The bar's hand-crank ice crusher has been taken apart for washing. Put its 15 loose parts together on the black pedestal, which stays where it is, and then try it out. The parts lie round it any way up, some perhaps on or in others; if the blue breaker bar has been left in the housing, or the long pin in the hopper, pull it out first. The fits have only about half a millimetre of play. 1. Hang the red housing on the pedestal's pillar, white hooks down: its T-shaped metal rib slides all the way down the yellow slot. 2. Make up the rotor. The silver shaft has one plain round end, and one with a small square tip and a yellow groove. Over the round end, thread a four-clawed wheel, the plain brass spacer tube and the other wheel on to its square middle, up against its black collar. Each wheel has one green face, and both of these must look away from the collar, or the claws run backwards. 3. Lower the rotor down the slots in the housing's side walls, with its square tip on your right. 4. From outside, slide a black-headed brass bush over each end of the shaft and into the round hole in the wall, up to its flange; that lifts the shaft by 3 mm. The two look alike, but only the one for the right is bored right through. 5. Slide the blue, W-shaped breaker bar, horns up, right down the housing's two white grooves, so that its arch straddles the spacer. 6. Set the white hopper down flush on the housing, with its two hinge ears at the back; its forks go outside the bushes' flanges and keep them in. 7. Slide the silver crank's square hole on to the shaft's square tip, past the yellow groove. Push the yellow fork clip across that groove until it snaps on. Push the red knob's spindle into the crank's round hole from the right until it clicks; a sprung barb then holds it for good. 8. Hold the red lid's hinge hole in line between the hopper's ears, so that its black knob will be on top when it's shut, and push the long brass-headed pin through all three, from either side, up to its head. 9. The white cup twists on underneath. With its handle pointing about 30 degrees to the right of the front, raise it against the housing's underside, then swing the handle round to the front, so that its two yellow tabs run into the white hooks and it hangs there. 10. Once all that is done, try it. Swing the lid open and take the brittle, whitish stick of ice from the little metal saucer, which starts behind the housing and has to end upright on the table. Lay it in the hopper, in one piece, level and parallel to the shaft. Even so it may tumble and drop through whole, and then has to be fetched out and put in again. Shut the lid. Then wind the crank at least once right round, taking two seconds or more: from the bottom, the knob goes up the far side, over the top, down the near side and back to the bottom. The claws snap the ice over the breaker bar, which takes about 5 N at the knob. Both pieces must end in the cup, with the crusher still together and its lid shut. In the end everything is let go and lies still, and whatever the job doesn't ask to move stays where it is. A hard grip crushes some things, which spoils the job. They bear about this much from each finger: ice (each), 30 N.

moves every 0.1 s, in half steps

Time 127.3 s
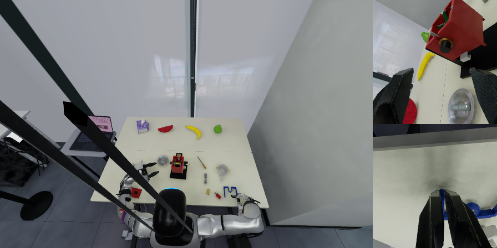C548 R576750313503594534401499510005e563670273 L450718352588512546514585450059e415710292

R498446500
R496460500
R494484500
R494500500
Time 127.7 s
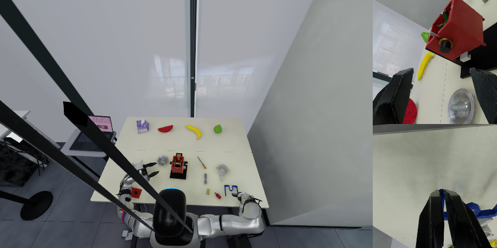C548 R576744313503594534401499510005e561665272 L450718352588512546514585450059e415710292

hold
hold
R488466505510502502496
R480434509520504501496
R463404514521516513496
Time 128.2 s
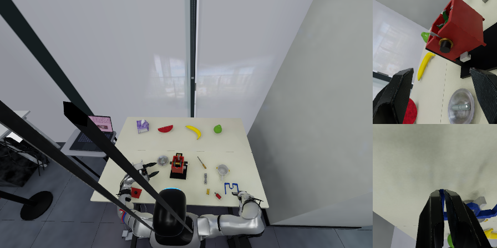C548 R574735315504591542401499511005e558661269 L450718352588512546514585450059e415710292

R445396516517528527496
R432404507504538534496
R427442473478542537496
R417458472468544537496
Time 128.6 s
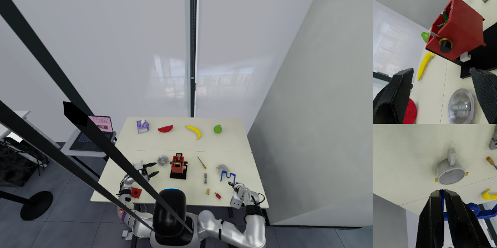C548 R563716321500587549407481533005e559665259 L450718352588512546514585450059e415710292

R400428512482540537496
R384418539488538537496
R376420546488538537496
R372432544482538539496
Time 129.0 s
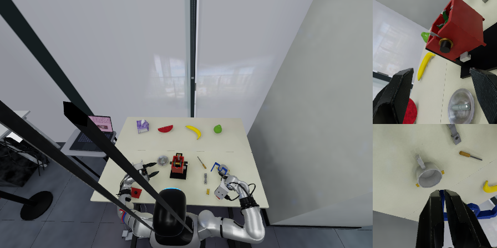C548 R544704327493591541423469555005e560665268 L450718352588512546514585450059e415710292

R374440542476540539496
R376450542470542541496
R380458541466544544496
R386470541460544548496
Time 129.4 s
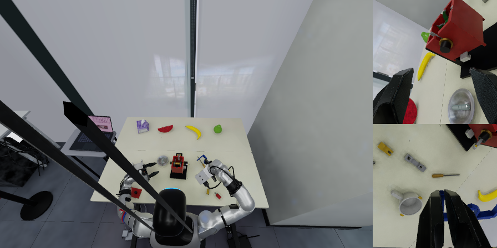C548 R520696335477593527445464575005e558670291 L450718352588512546514585450059e415710292

R390478543458542552496e444488591
R396488541458538554496e447488566
R400496541458534556496
R406504536461530558496
